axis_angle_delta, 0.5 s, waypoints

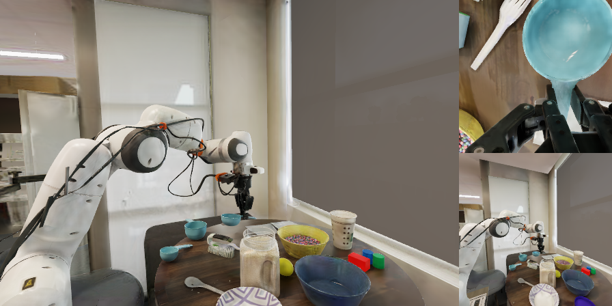R 612 226 92, -4 -11 -99, 6 99 -11, 22. Camera 160 -561 407, 44 89 -6, 90 -45 -2

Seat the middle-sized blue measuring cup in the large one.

position: -12.4 4.8 3.5; rotation: -0.16 -0.47 -0.87 36.8; gripper: 0.0
